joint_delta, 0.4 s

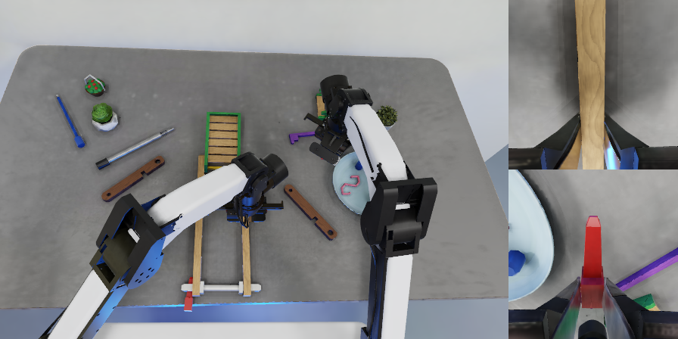R joints 9 131 120 -63 13 -138, 512 -271 71, 23 -19 -95, 59 81 -2, 16. L joints -48 136 116 -68 -1 -49, 316 -44 17, 0 0 -100, 3 -100 0, 16. Camera 3 -1 842, 48 -7 -88, -1 -100 8

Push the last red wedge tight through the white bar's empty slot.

R508371396458478615484 L500500500500500500484
